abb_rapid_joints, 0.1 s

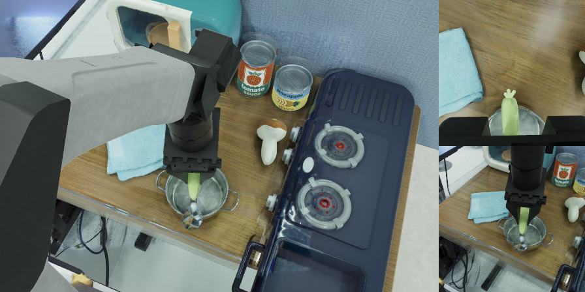R joints -5 93 54 -39 -7 -22, 275 -19 48, 23 10 -97, 32 -95 -2, 17. Camera 23 -163 603, 49 20 -85, 37 -93 0
MoveAbsJ [-4.7,92.8,54.1,-38.8,-6.8,-22.4], vmax, fine, tool0;
g_MoveTo 17.4;

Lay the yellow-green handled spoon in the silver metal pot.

MoveAbsJ [-4.9,92.4,54.4,-38.7,-6.3,-22.8], vmax, fine, tool0;
g_MoveTo 10.7;
